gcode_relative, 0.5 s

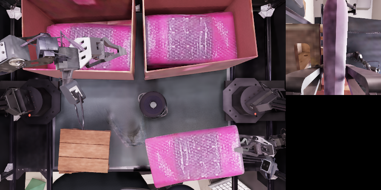R -189 -363 151, -18 98 -2, -2 1 100, 32. L 125 63 417, 11 -78 -61, 1 -61 79, 53. Camera 8 -2 921, 2 0 -100, -1 -100 0

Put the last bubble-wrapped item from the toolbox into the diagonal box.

T1 G91 G1 X-0.1 Y-0.6 Z20.6 A-0.3 B0.1 C-0.1 S0.0
T2 G91 G1 X-22.1 Y10.5 Z-2.0 A0.9 B-0.4 C0.5 S53.6
